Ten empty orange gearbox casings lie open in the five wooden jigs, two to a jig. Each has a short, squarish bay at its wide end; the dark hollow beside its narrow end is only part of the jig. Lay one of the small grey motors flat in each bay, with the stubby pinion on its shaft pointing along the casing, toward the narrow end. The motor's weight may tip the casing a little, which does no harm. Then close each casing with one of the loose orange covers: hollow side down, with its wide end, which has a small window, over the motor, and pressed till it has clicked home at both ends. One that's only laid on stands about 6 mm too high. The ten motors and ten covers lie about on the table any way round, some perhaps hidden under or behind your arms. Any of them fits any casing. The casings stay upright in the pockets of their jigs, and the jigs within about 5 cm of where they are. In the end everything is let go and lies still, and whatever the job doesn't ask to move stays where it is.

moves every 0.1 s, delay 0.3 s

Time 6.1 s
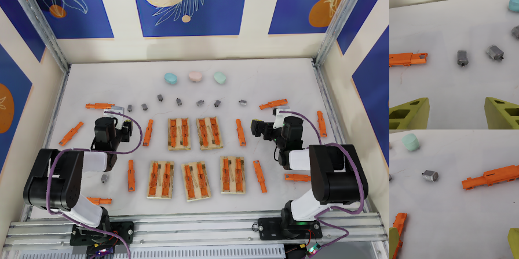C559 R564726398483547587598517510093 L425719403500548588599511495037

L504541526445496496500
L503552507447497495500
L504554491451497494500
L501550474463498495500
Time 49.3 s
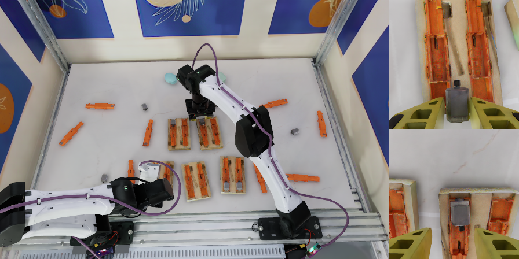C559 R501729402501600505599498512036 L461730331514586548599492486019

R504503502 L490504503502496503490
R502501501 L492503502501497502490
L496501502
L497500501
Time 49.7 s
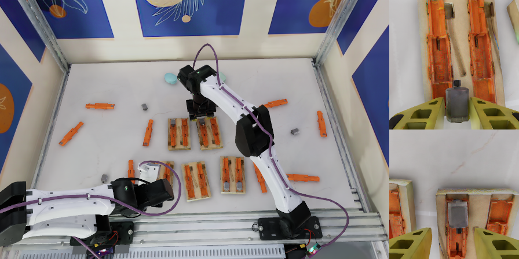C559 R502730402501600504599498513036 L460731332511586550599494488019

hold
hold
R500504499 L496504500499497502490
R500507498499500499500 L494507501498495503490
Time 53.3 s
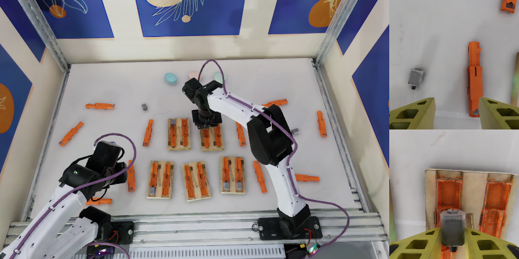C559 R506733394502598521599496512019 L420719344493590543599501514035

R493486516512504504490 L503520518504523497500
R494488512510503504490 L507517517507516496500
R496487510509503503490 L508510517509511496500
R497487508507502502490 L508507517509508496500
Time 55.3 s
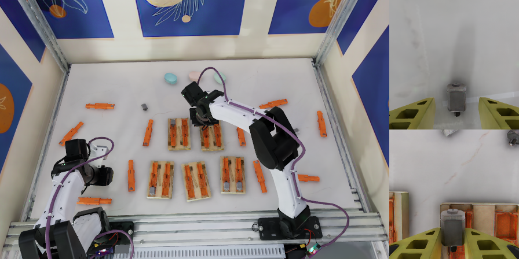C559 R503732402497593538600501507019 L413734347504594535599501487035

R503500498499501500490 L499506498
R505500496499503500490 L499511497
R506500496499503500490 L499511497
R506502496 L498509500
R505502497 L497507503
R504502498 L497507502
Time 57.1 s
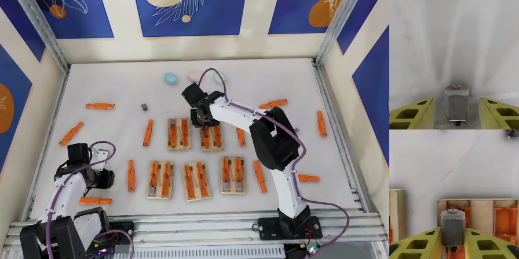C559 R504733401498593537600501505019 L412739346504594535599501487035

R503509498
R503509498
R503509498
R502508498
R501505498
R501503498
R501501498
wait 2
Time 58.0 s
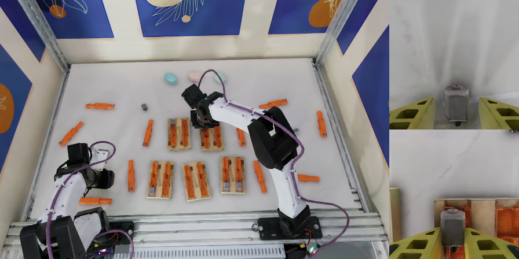C559 R504735400498593536600500505019 L412739346504594535599501487035

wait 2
R498488501502500502490
R497476503505500504490
R497477503505500504490
R498477503504500504490
R500477502503500502490
R502477502502500501490
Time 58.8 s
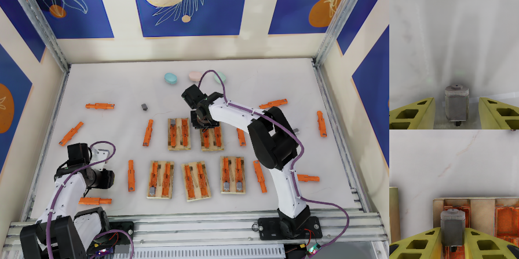C559 R504735400499594535600499505019 L412739346504594535599501487035

R501479502
R500482503503500502490
R499484504503500502490
R499487504503500502490
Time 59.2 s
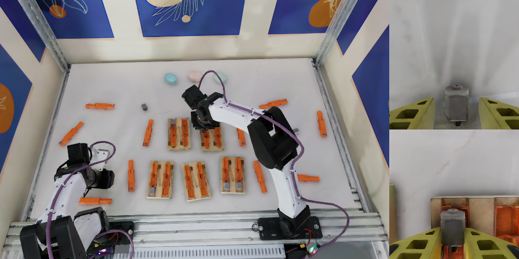C559 R505735399499594534600499505019 L412739346504594535599501487035

R499489504503500502490
R499489504503500502490
R499489503503500502490
R500489503503500502490
R500489503503500502490
R500489503503500502490
R500489503503500502490
R500489503503500502490
R500489503
R499490503
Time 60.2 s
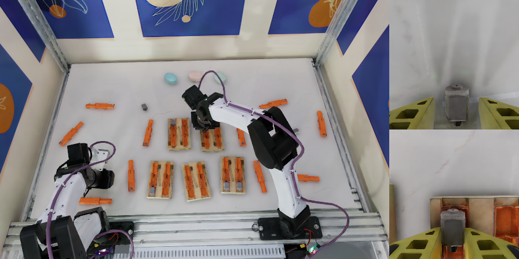C559 R505736399499594535600499505019 L412739346504594535599501487035

R499491503
R499493503
R499497502
R499499502
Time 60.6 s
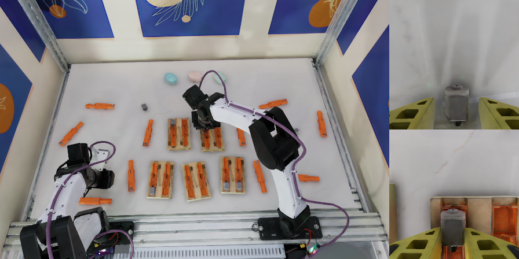C559 R505734399498593536600500505019 L412739346504594535599501487035

R499500502
R499500502
R499500502
R499500502
R499500502
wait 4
R500503500499499499490
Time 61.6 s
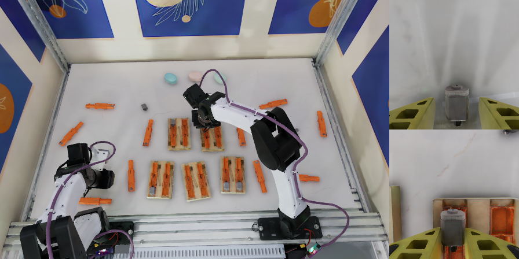C559 R505733400498593537600500505019 L412739346504594535599501487035

R500505500
R500507500
R500509500
R500509500
R501509499
R501509498498500498490
R501509497497500498490
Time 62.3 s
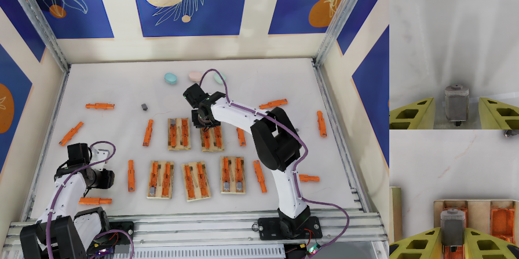C559 R505733400497593537600501506019 L412739346504594535599501487035

R501509497497500498490
R501509497497500498490
R501509497497500498490
R501509497497500498490
R501508498498500498490
R501505498
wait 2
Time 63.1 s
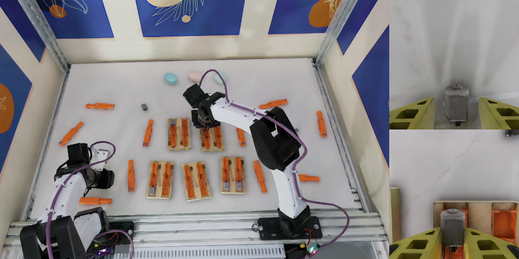C559 R505735400498593536600500506019 L412739346504594535599501487035

hold
hold
hold
hold
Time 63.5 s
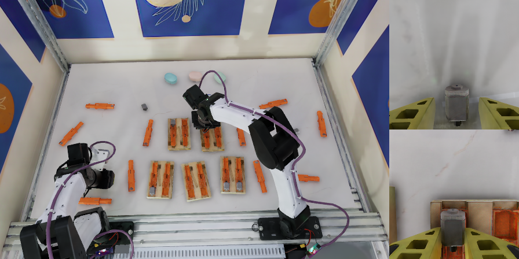C559 R505735400498593536600499506019 L412739346504594535599501487035

R501500500
R501500498
R501500498
R502501498
R503501498
R503501498
R503501498
R502501498
R502501498
R502500498
R502500499
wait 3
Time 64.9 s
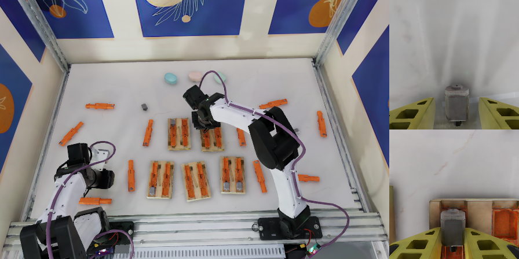C559 R505735400499594535600499506019 L412739346504594535599501487035

hold
hold
hold
hold
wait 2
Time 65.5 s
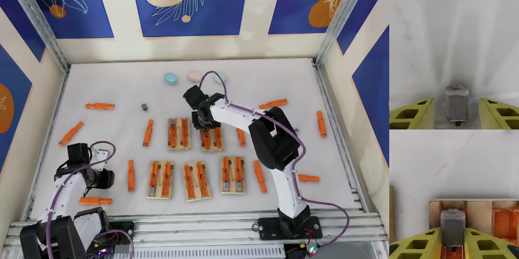C559 R505735400499593536600499506019 L412739346504594535599501487035

R501499499499500500519 L500500500500500500474
R500499499499500500519 L500500500500500500474
R500499499499500500514 L500500500500500500486
R498498500 L500500500500500500491
R499497501 L500500500500500500491
R498497502 L500500500500500500491
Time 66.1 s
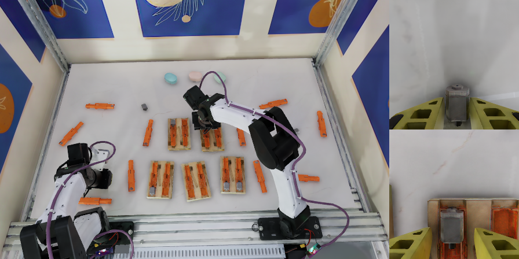C559 R505736399499594535600499506036 L412739346504594535599501487019

R497492502501500502500
R496486503502500503500
R497476503502500503500 L500493500
R497467503502500503500 L500486500
R499456513505506503500 L500473500500503500490
R503450522507512504500 L500458502501505500490
R515460541508521504500 L510450501501521501490
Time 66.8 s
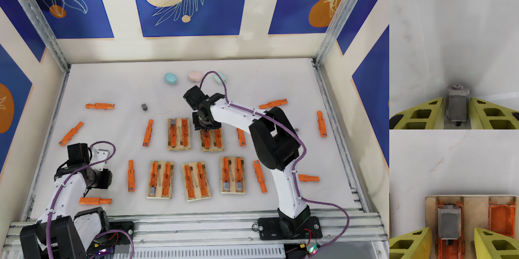C559 R506735399500594534600498506036 L412739346504594534599501487019

R528473556509529503500 L523451496500536500490
R536494563508533501500 L545465486497552499490
R537519561506533498500 L562475481496562498490
R528540542502529496500 L573486477496567497490
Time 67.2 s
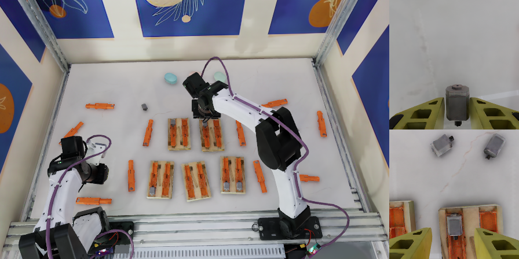C559 R506720407499591541600504495036 L412728348504593535598504479019

R519546528502525496500 L573491477496567497490
R511539515502517498500 L570493479497566497490
R505531510503510499500 L569492481498566497490
R502524509503506499500 L568491483499565496490
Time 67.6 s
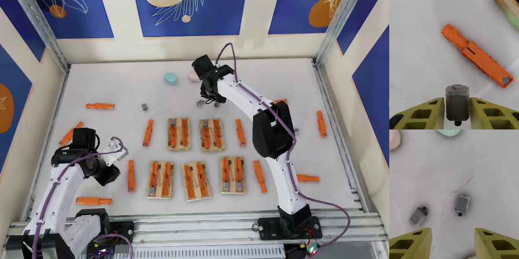C559 R517721425512588546593506465036 L428722345520594526568505427019

R501526508503504499500 L568490483499565496490
R501526507502503499500 L568489483499564495490
R501528506 L568490482499565495490
R500523506 L566492480498565496490
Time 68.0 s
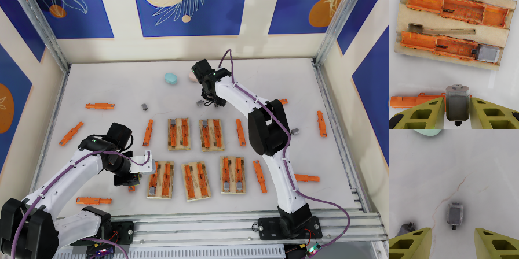C559 R519727426517587546590506456036 L453723340529596500497501400019

R500521506 L563493478497565496490
R501521505 L558496477496563497490
R502522504 L552499475495560498490
R501522504 L537506476494553500490
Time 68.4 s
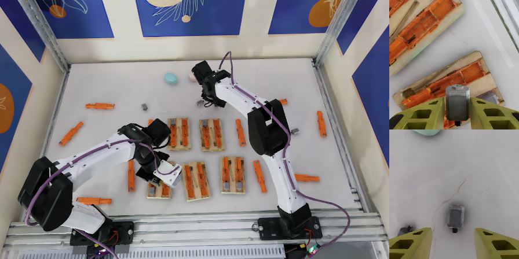C559 R519728427517587546589507455036 L476722337524596484435503424019

R501519503 L525511477494546501490
R501511502 L507514480493531502490
R501502502 L498514483494519502490
R500497502 L494511486494510502490
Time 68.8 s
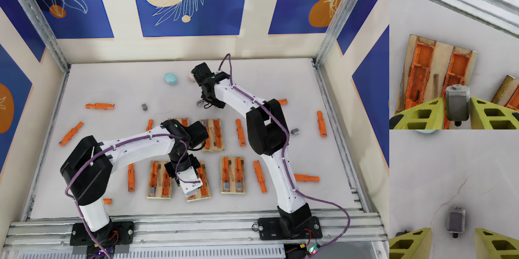C559 R519733427518587545589505454036 L493726334513596474405505470019

R499497501 L495512487495506503490
R500497500 L496513488495504503490
R500498500 L497512489495503503490
R500498500 L497508489496502502490
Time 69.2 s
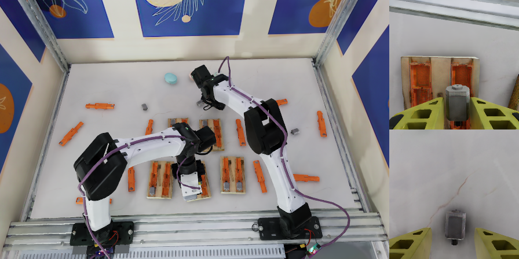C559 R519734428519587546589505454036 L493730333509595471401504484019

R500498500 L498505489496502502490
R500498500 L497503489496502502490
R500498500 L498502489496502502490
R499498500 L497502489495501502490
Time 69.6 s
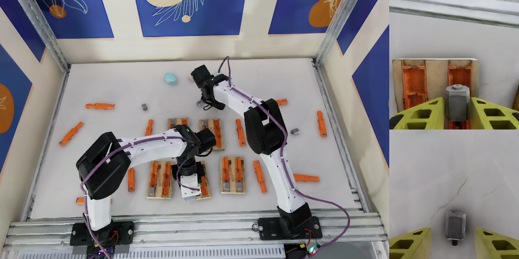C559 R519734428519587546589505454036 L493732332508595471401504485019

R499498500 L497502489495501503490
L497502489495501503490
R500498500 L497501490496501502490
R500498500 L497499492496500502490
L496498494497500501490
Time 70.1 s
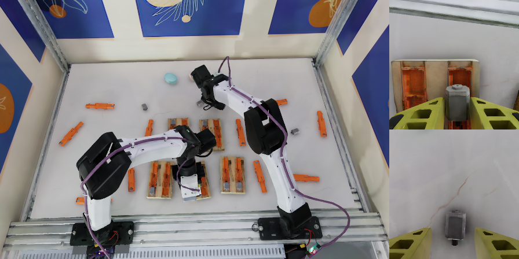C559 R519734428519587546589505454036 L493733332508595470401503486019

R500498500 L496498495497500502490
L497499497
L498499498
R499498500
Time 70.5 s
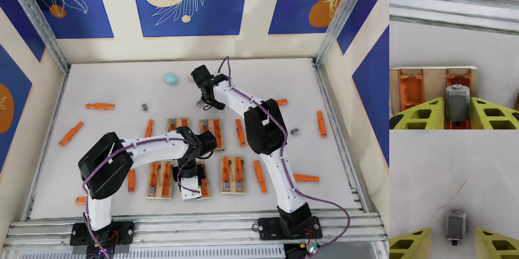C559 R519734428519587546589505454036 L493733330507594468401502486019

hold
R500498500
L501500502
R500498500 L501500502
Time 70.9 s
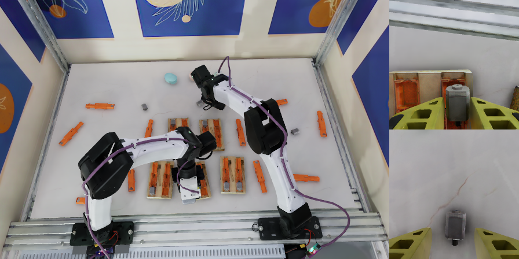C559 R519734428519587546589505454036 L492733329506594467401501486019

L501499502
L502499502
L501499502
R499498500 L502499502
R500504501 L504499502502499498490
R501508502 L506499502502499498490
R502511501 L508499503503499497490
R501514501 L508499502502499497490
R500517500 L508500503502499497490
R501520499 L507500503502499497490
R501520499 L507500503502499497490
R501517499 L507501503502499498490
R501515500 L507503503
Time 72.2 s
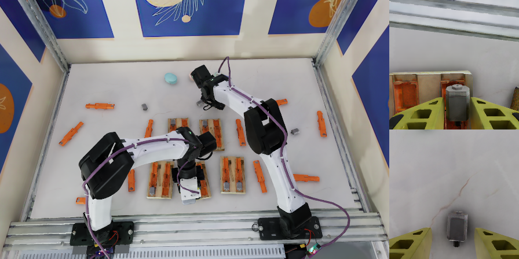C559 R519735428518587547589506454036 L492733329505594466401501487019

R501516499 L506504502
R501516498 L505505502501499499490
R502516498 L503505502
R502514498 L502504501
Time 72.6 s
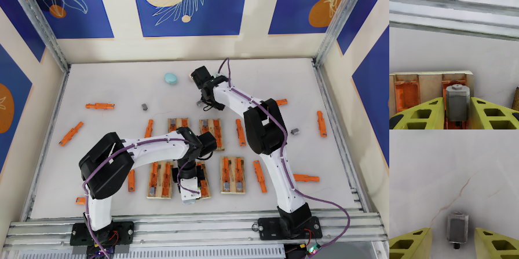C559 R519735428518586547589506454036 L493733329506594467401502487019

R501511499 L502503501
R500508500 L503502502
R501507500 L503502501
R501505499 L502502501
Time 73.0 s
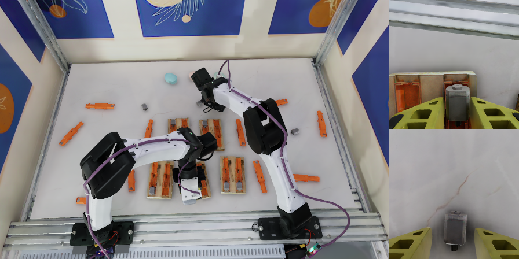C559 R519737428518586547589506454036 L493734329506594467401501487019

R501502499
hold
hold
hold
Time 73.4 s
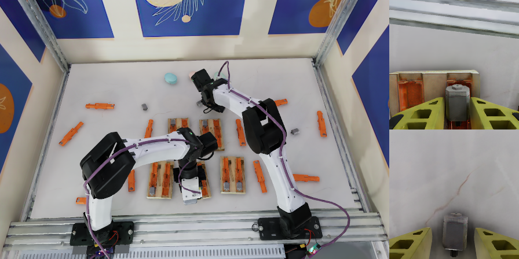C559 R519739428519587546589506454036 L494734330507594468401502486019

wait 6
L497502498499500502490
L496503497
L496503497
L496503497
L497503498
L497503498
L497503498
L497503498
L497503498
L497503498
L497503498
L497503498
L497502498
L497502498
L497502498
L497503499
L498503499
L498503499
L498503499
L498503499
L498503499
L498503499
L498503499
L498503499
L498503499
L498503499
L498503499
L498503499
L498503499
L498503499
L497504499499499502490
L496505498
L496505498
L496505498
L496505498
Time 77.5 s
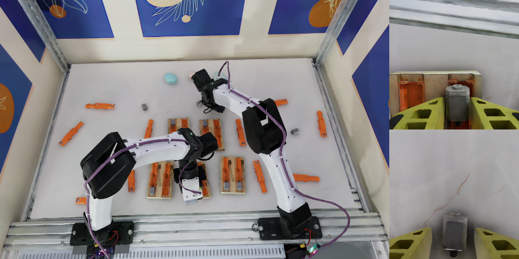C559 R519739428518587546589506454036 L494734330507594467401502485019

L497503499
L498502500
L498502500
L498502500
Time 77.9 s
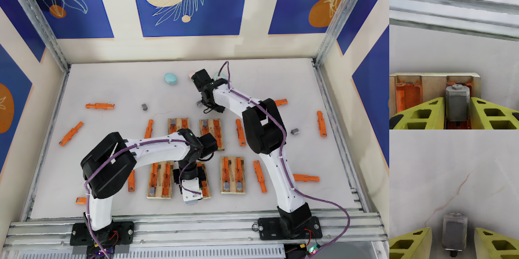C559 R519739428518587546589506454036 L493735329506594467401501485019

L498502500
L498502500
L498502500
L498502500
L498502500
L498502500
L498502500
R500500500500500500474 L498502500500500501518
R500500500500500500474 L498502500500500501518
R500500500500500500486 L497502500500500501513
R500500500500500500492 L495503501
R500500500500500500492 L495503501
R500500500500500500492 L495503501
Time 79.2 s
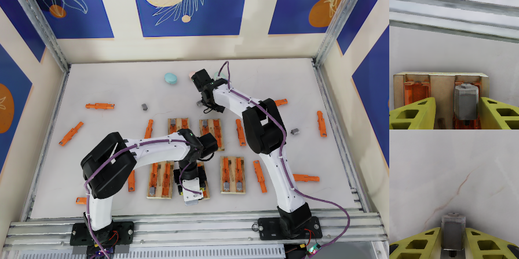C559 R519739428518587546589506454019 L494735329508594466401502484035

L496497502502501501500
L498492503503501499500
L498481503503501499500
L498470503503501499500
L494459511503488499500
L492448519503476499500
L488447540505459497500
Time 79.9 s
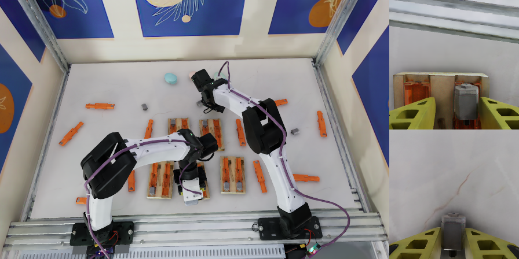C559 R519739428518587546589506454019 L494735329507594465401502484035

L483450557506447496500
L477460567506438496500
L475470568505435497500
L476476569505434496500
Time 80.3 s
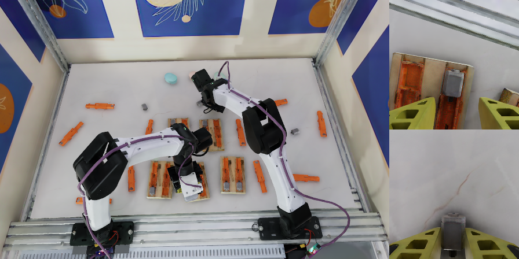C559 R519739428518587546589506454019 L488728336513594469411497455035

L479477573507433495500
R500493500 L480476578510433495500
R500486500 L479474581511432496500
R499470500500498500490 L477472583513432496500
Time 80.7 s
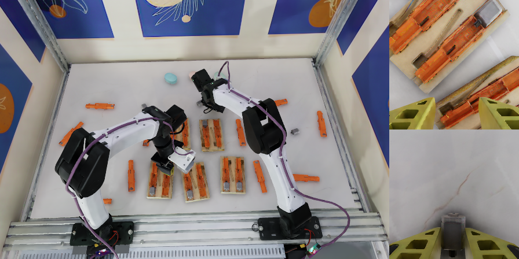C559 R519739428518587546589506454019 L477727354525595479458491410035

R499455501501497500490 L475472586513431497500
R483441493502489500490 L474471589514430497500
R469433483503482500490 L473470593514430498500
R449439468503475500490 L472472596515429498500
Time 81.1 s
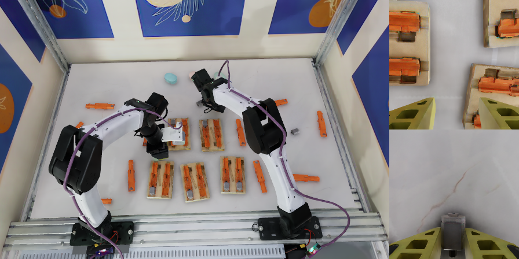C559 R520738427520588544589503455019 L467727371527596498523491403035

R428449456504469501490 L469473595514428499500
R420467450503468501490 L465473593515428500500
R426485449502469500490 L463471593515427500500
R443500463502474500490 L461474586515430501500
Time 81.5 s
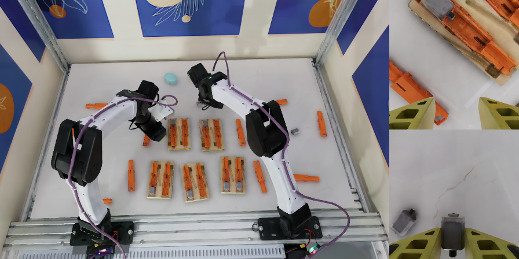C559 R512726422515587546595501468019 L459727388519597513573495432035

R456507475504479502490 L460477578513432501500
R472505491506486504490 L463487559511440502500
R480502501507491506490 L467494545510447502500
R483495507507495507490 L474497527509463502500
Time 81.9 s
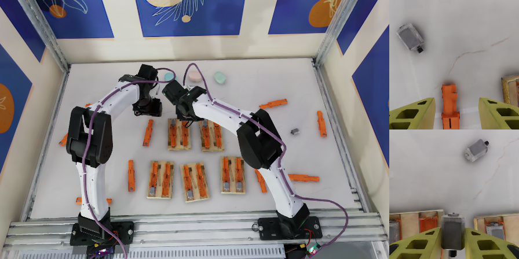C559 R490729403503589545600496502019 L451728414501596527600499499035

R483491508507497508490 L481494520509476502500
R485489507506498507490 L484488519510486502500
R488492505505498506490 L486487520511491502500
R489491504505498505490 L487489519510494503500
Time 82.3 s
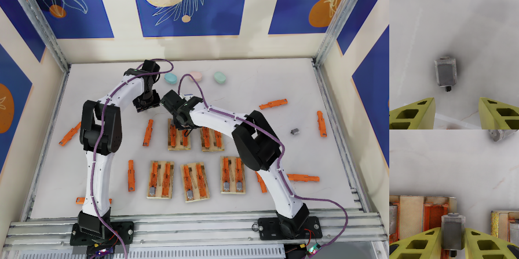C559 R488734402500589546600496508019 L446735420488596524593502538035

R489490504504498505490 L488489519510496503500
R490489504504498505490 L489484523511496502500
R490489503504498504490 L490481524512497502500
R490489503504499504490 L490480525512497502500
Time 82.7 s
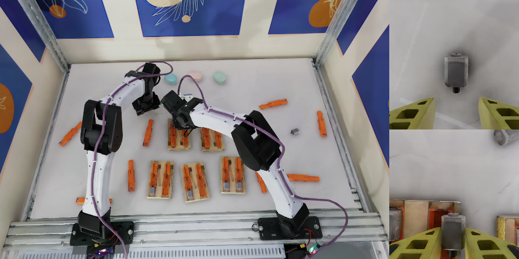C559 R488735403499588547600497508019 L445737418487597522591503542035

R491489503504499504490 L490480524512497502500
R492490502503499504490 L490480524511497502500
R493490501503499503490 L491481521510497501500
R494490500502499502490 L494482517508498501500
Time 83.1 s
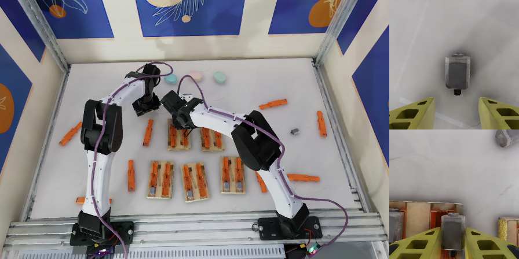C559 R487734403498588548600498508019 L445738419486596523590503543035

R495490500 L498484513507499500500
R498492501 L501486509505500500500
R499495502 L502490504503500499500
R500497502 L502491502
